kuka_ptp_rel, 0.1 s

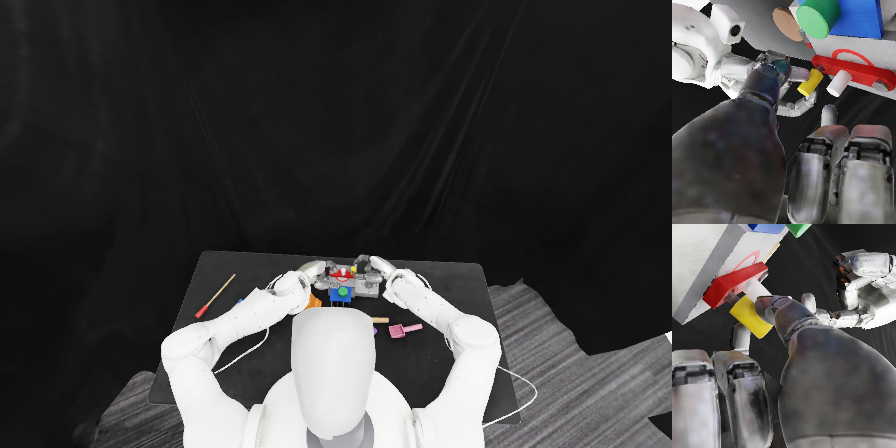R joints 79 -34 -12 59 -47 -11 21, 588 -70 123, 8 90 -43, -99 12 7, 15, tips -31 -82 198, -30 -105 197, -19 -75 100, 0 -79 94, 18 -86 82. L joints 70 -37 11 90 -76 -6 -28, 537 -1 153, 12 -66 -75, 97 23 -5, 48, tips -48 67 200, -47 124 199, -27 76 99, -7 78 93, 13 87 85. Camera -89 -5 1209, 64 0 -77, 1 -100 0

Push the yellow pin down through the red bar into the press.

R: PTP_REL {A1 -0.08, A2 0.07, A3 0.00, A4 -0.14, A5 0.00, A6 -0.01, A7 0.09}
R: GRIP(0.0)
L: GRIP(50.1)
